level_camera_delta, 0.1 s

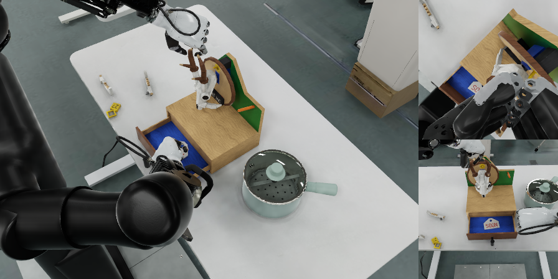R -84 862 526, 0 100 0, -58 0 81, 32, tips -67 131 180, -67 178 195, -65 125 143, -84 131 130, -103 137 119. L -51 705 797, 1 100 6, 99 0 -14, 20, tips 38 116 194, 42 170 209, 45 124 154, 66 127 145, 87 134 139. Camera 998, 0 81 59, 100 0 0

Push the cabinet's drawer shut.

R466515531500500500506t500500500i500500500 L500479512500500500507t500500500i500500500
